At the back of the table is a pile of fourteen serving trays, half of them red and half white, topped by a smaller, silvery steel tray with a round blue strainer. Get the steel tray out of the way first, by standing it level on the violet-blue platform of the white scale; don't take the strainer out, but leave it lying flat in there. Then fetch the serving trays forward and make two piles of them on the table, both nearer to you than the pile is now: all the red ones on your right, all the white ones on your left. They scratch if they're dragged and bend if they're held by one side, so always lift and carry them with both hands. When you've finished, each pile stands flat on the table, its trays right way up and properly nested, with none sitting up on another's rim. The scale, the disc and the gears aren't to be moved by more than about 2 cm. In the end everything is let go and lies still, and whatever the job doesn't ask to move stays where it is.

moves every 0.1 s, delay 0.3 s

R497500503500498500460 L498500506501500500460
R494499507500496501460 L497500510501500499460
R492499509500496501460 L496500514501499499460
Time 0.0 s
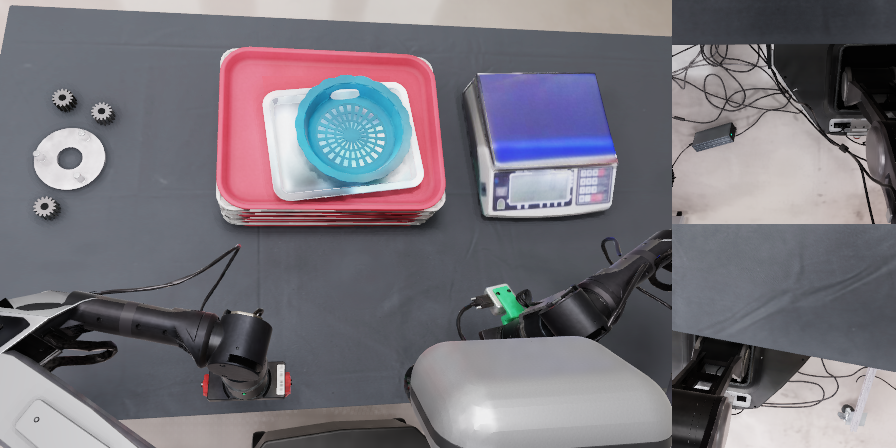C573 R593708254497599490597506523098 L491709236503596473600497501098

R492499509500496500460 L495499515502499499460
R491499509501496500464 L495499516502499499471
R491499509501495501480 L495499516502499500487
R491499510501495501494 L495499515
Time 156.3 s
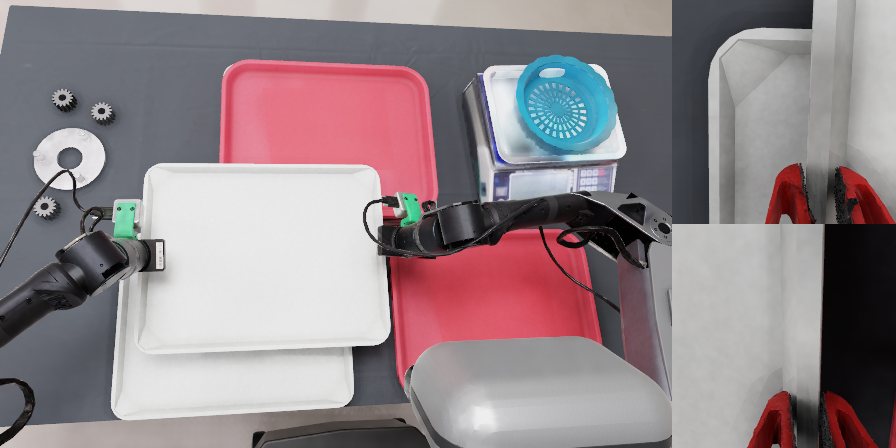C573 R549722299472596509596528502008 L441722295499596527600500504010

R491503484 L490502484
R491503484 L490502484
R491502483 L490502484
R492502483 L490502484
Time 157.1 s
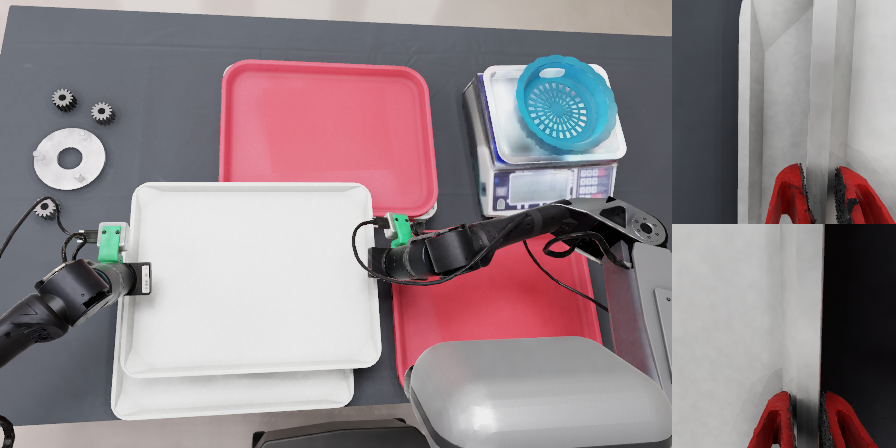C573 R544721289472596509596528502008 L436722285499596528600500504010

R492503483 L490502484
R492503483 L490502483
R492503484 L490502483
R492503484 L490502484
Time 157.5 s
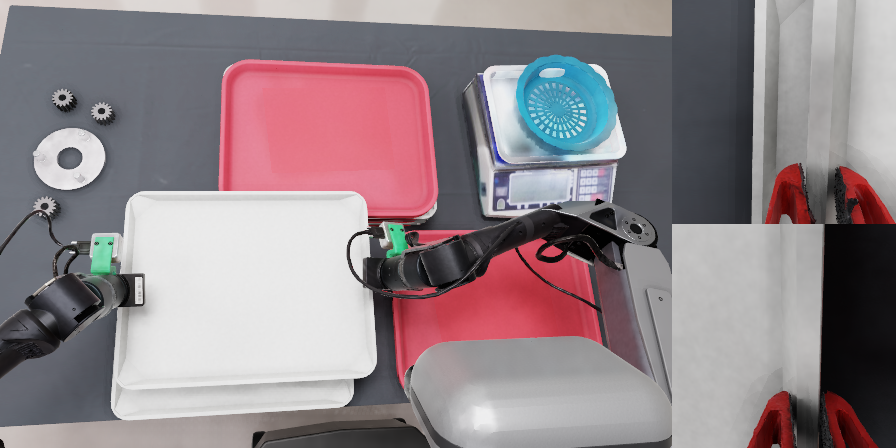C573 R542722285472596509596528502008 L434722281499596528600500504010

R493506485 L491506485
R493510486 L492510486
R494513486 L492512486
R494513485 L493511487
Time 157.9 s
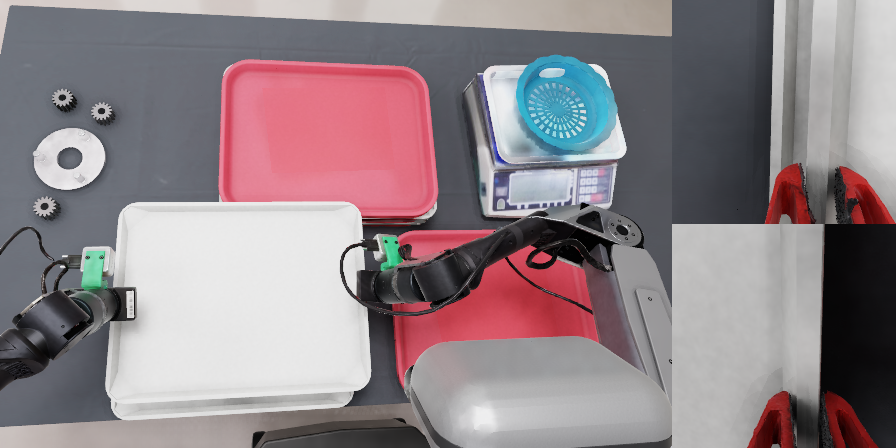C573 R540722280472596509596528503008 L431723276499596528600500504010

R495514487 L493513488
R496515489 L494515490
R496517490 L495516492
R497513493 L497512494
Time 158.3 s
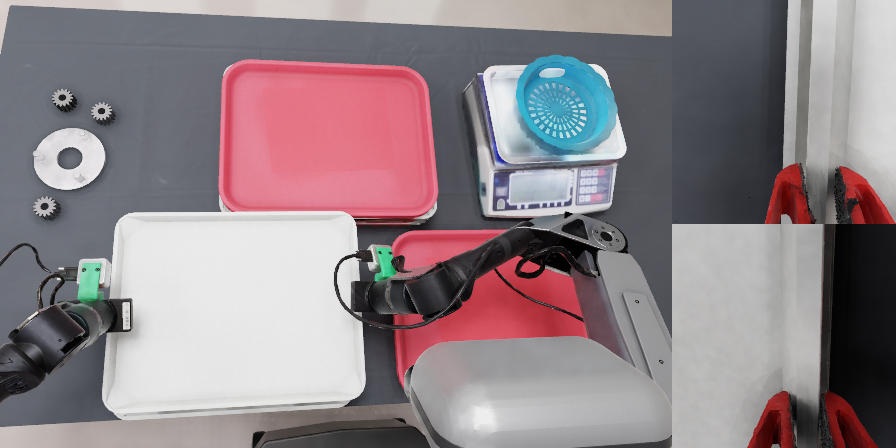C573 R538726276472596510596528503008 L430726272499596528600500504010

R498513494 L498511495
R498513496 L498512496
R498514496 L498514496
R499514495 L498513496
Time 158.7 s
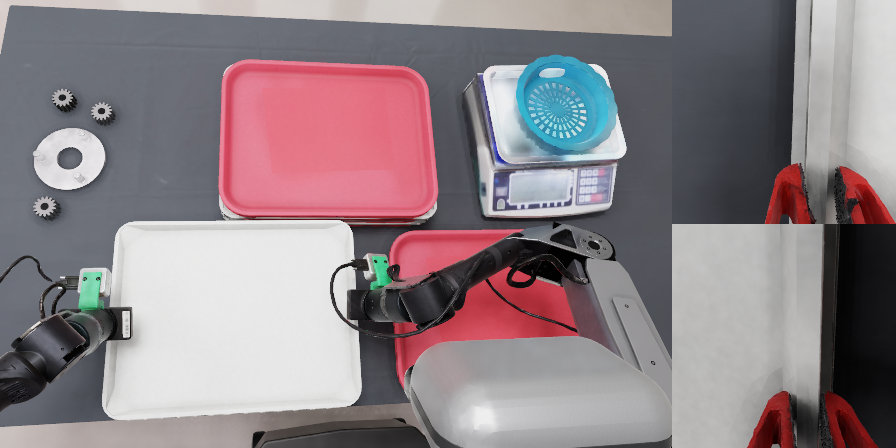C573 R537730274472596509596528502008 L429731269499596528600500504010

R499512495 L498512496
R499511496 L498511496
R499510497 L498510497
R499510497 L498509497
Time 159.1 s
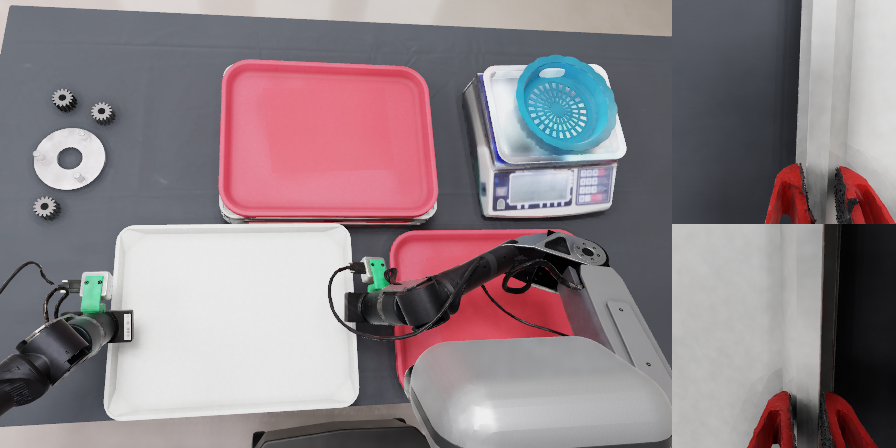C573 R536734273472596509596528503008 L428735269499596528600500504010

R499509497 L498508497
R499507497 L499507497
R500507497 L499506498
R500507498 L499506499
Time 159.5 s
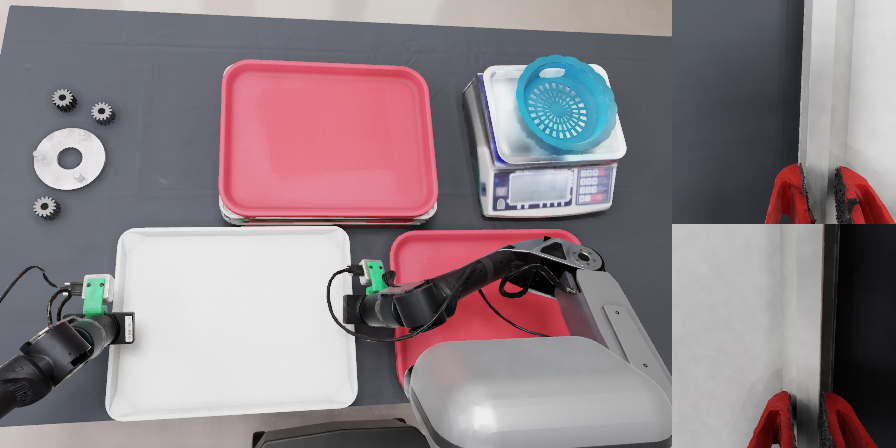C573 R536738272472596509596528503008 L428738268499596528600500504010

R499507498 L499506499
R500507498 L499506499
R500506499 L499506498
R500506499 L499506498
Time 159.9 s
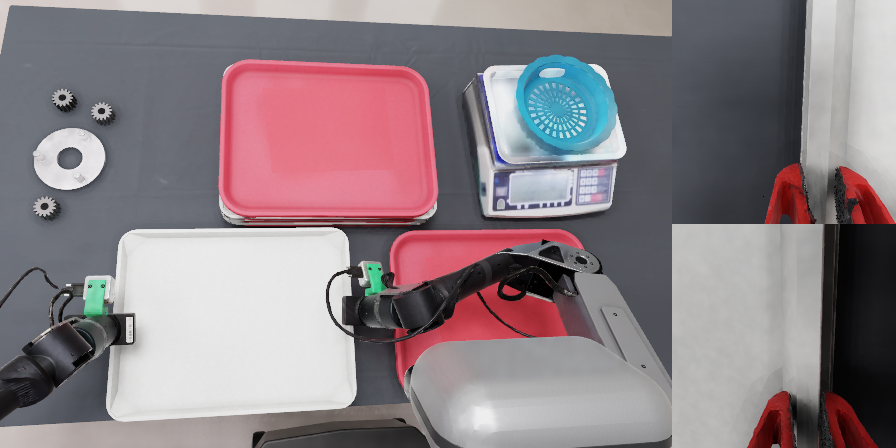C573 R536739272472596509596528503008 L428739268499596528600500504010

R500505498 L499505498
R499505498 L499504499
R499505498 L499504499
R499505499 L499505499
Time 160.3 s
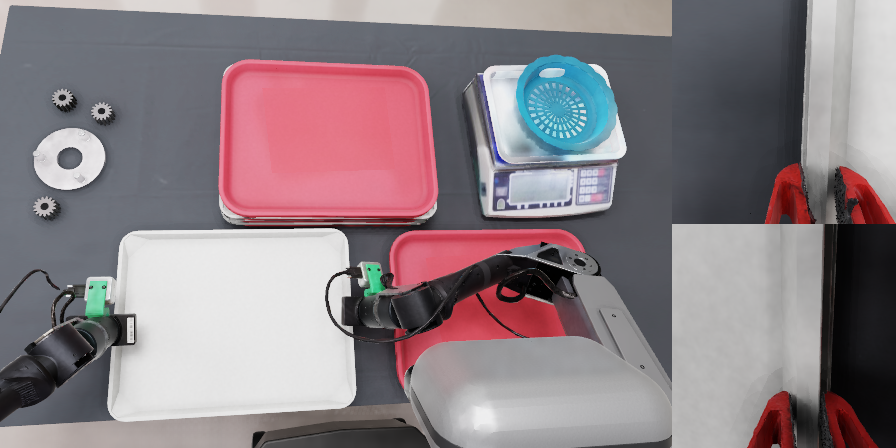C573 R536740272472596509596528503008 L428741268499596528600500504010

R500505498 L500505498
R500505498 L499505498
R499505498 L499504499
R500505498 L499504499
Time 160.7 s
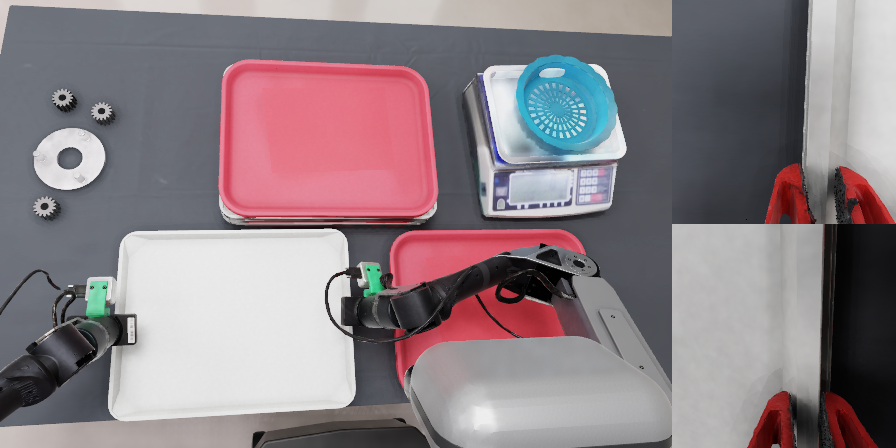C573 R536741272472596509596528503008 L428742268499596528600500504010

R500505499 L499505499
R500505498 L499505499
R499504498 L499504499
R499503498500499501518 L499503498500500501516
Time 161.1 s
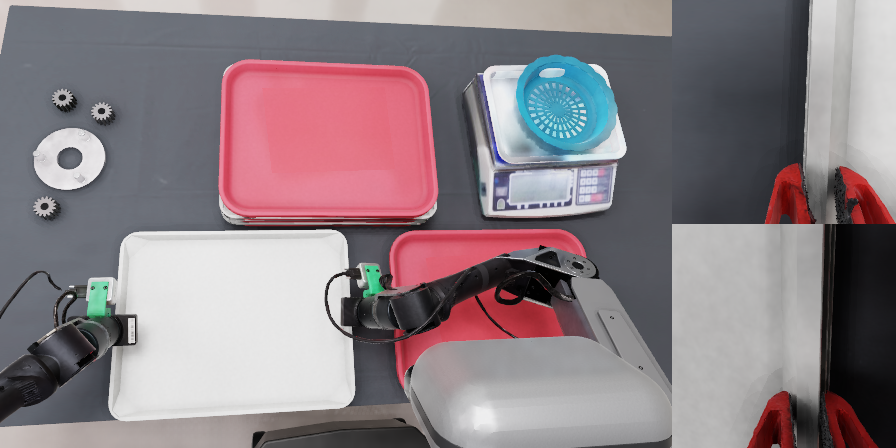C573 R536742272472596509596528503008 L428743268499596527600500504010

R499503498500499501518 L499502498500500501516
R499502498500500500514 L500502498499500500512
R499502498 L500502498
R499502498 L501501498
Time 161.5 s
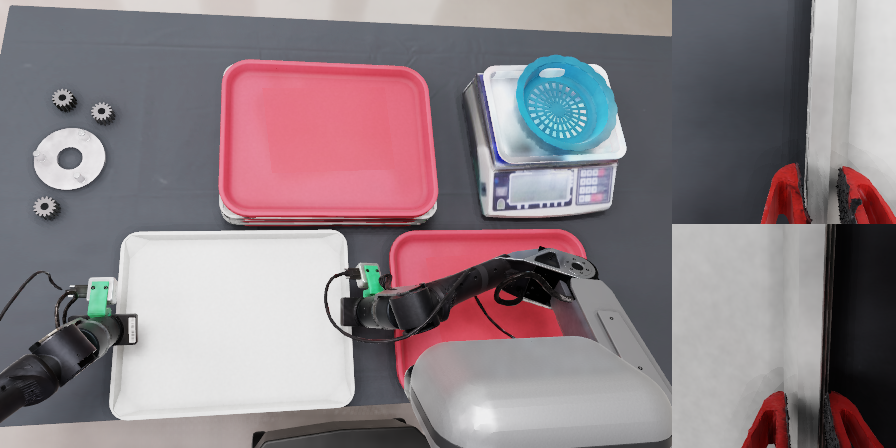C573 R536743272472596510596528504023 L428743268498596529600501504023

R500502499
hold
hold
hold
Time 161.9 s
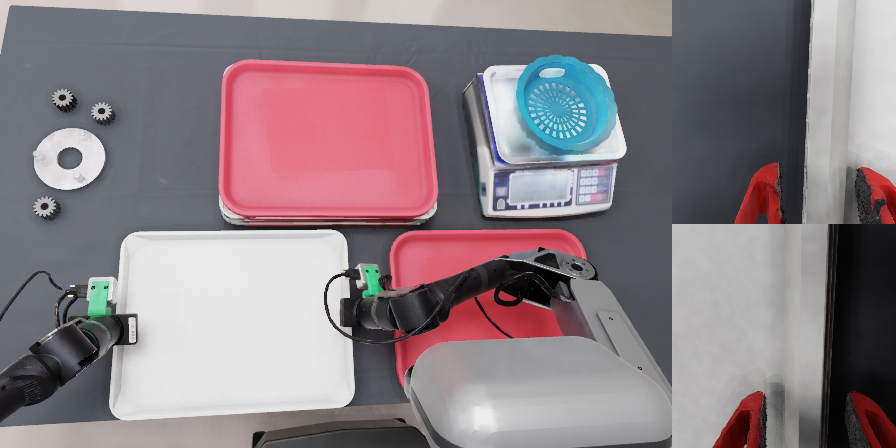C573 R536743272472596509596528504024 L428744268499596528600500504024

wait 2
R501494501 L500494501
R501488501 L501489501
R501485502 L500485503
R503486507 L502487507
R505488510 L503490511501500499500
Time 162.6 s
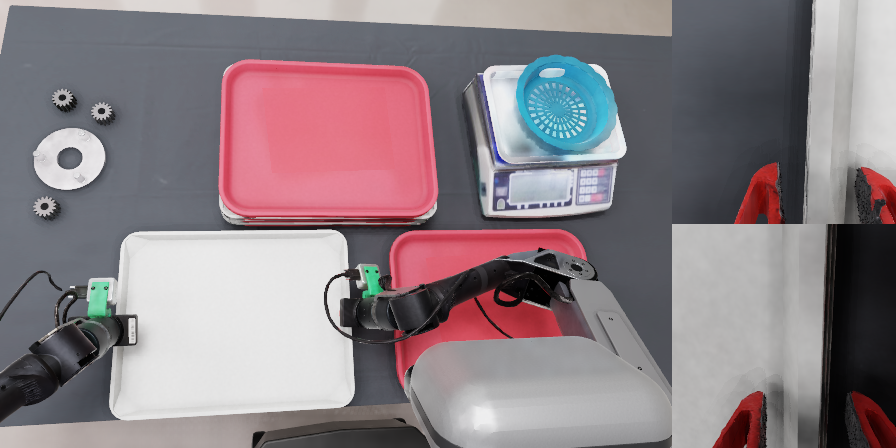C573 R536742272472596509596528503024 L428743268499596527600500504024

R504491509 L504494509
R505494510 L505497510
R506495511 L506497512501500499500
R508494514501500499500 L508497516
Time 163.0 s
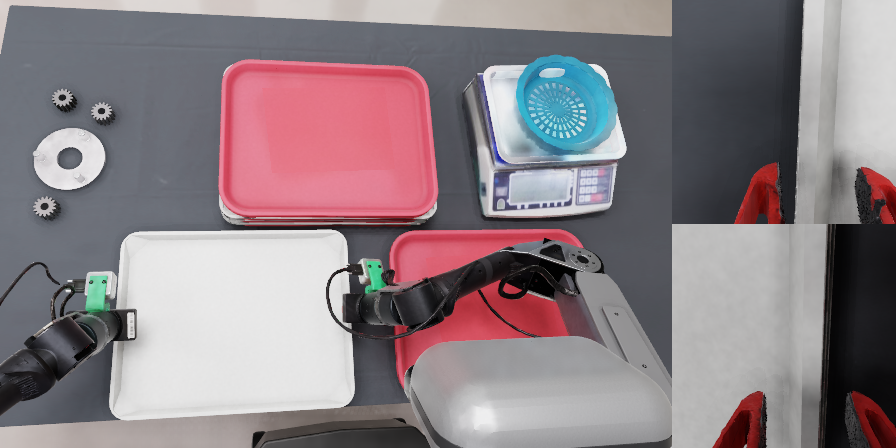C573 R537739274473596510596527504024 L429739270499596527600500504024

R509494517 L507497516501500498500
R509494516 L507497516
R509495516501501499500 L507497516501500498500
R509495516 L508497516
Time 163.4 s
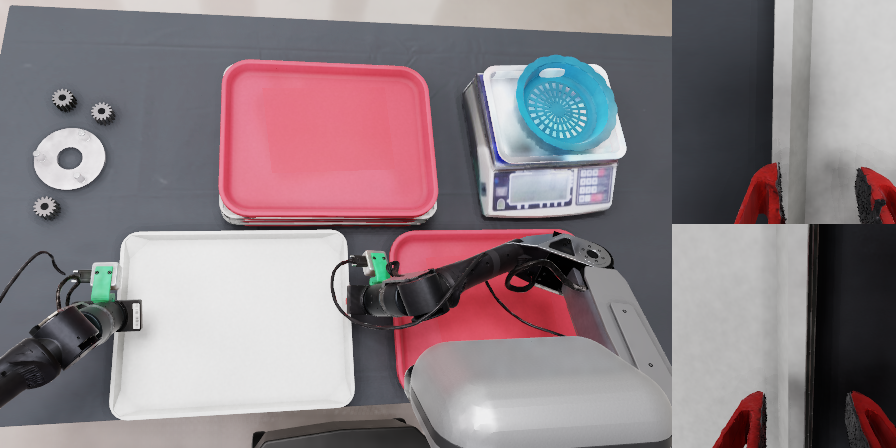C573 R539737278473596510596527504024 L431738275501596528600498504024

R508494516501500499500 L507497516500500498500
R506495512 L505498512
R506495512501500499500 L505498513
R507495512 L506498513501500499500
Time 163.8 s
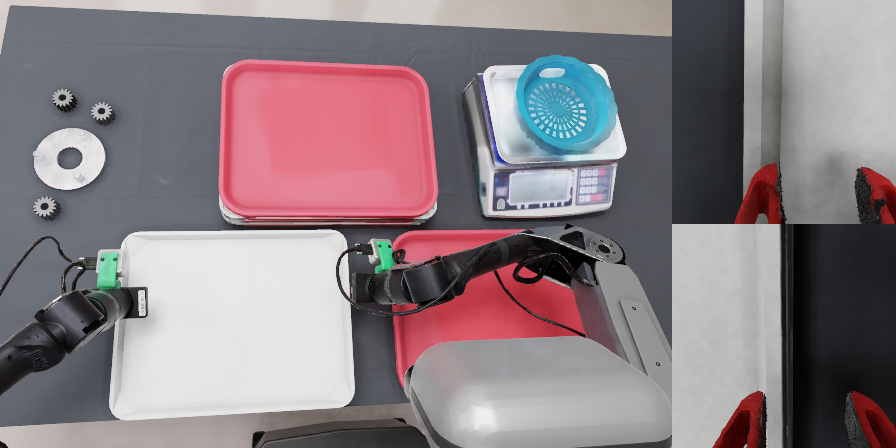C573 R541735283474596511597526504024 L434737280503596528600495504024

R508495515501501498500 L508497516501500498500
R509494517 L508497516501500497500
R508494516 L508496516
R509494516501500499500 L507497516501500498500
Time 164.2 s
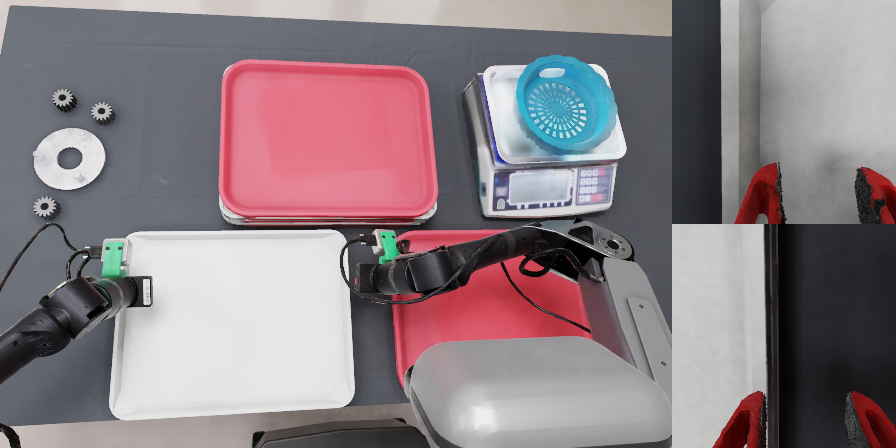C573 R543734287475596511597525504024 L436737284504596528600494504024

R509494516 L508497516501500497500
R508494515501500499500 L507497516
R506495512 L505497512
R506495511501501499500 L506497513501500498500
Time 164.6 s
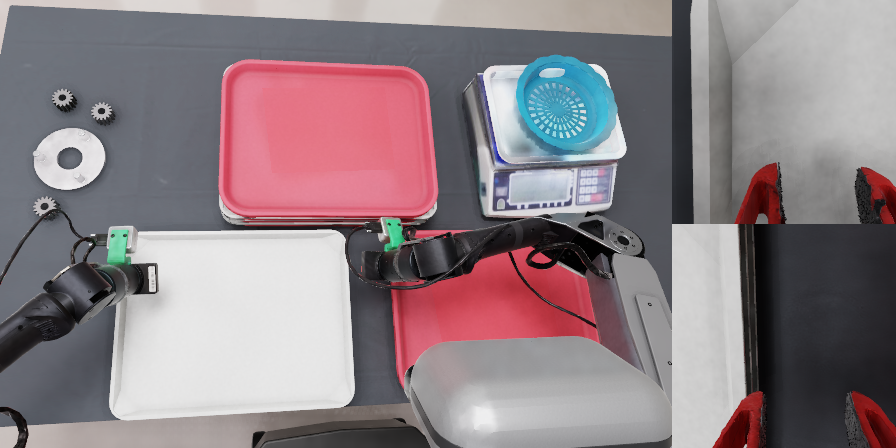C573 R546732293477596512597523504024 L438736290508596528600491504024

R506495512 L506497513
R508494515501500498500 L507497516501500497500
R508494516 L509497516501500497500
R508494515 L508497516501500497500
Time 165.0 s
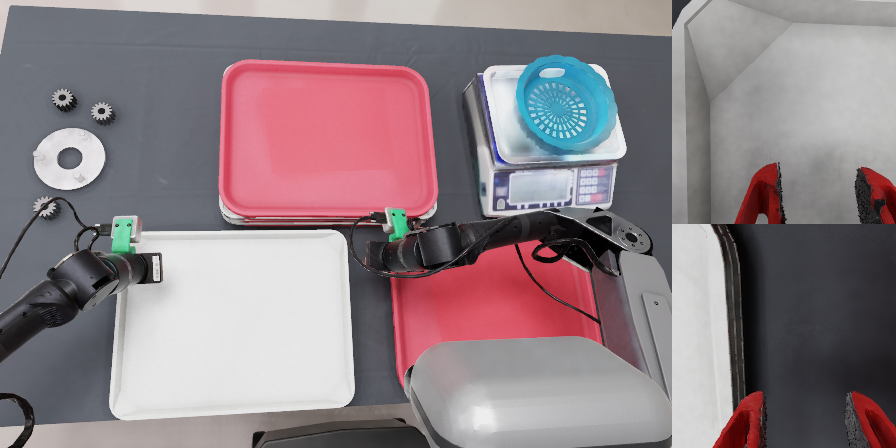C573 R548731297478597514598522504024 L440735294510595529599489504024

R508494515501501499500 L508496516
R509494515 L508496517501500498500
R508494515501500498500 L508496517501500497500
R506495511 L506497513
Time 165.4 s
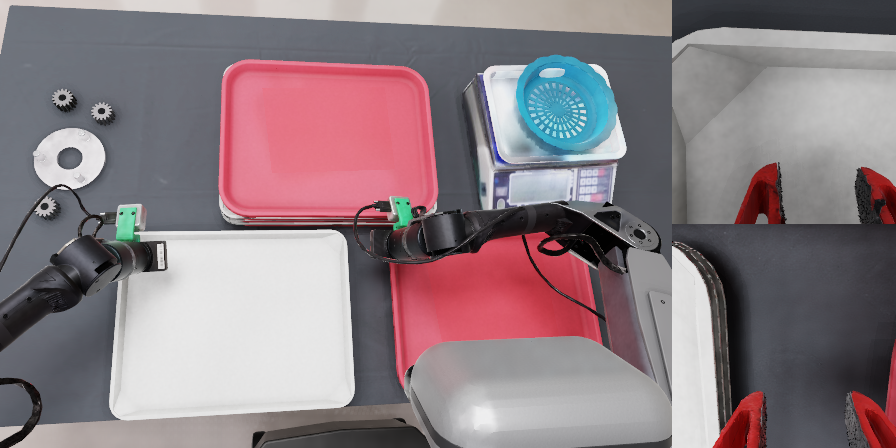C573 R550730302480597514598520504024 L443735299513595529599486504024

R506495511501500499500 L506498512501500498500
R507495512501500499500 L507497513501500498500
R508495515501501499500 L508496516501500497500
R508494515501501499500 L508496517501500497500
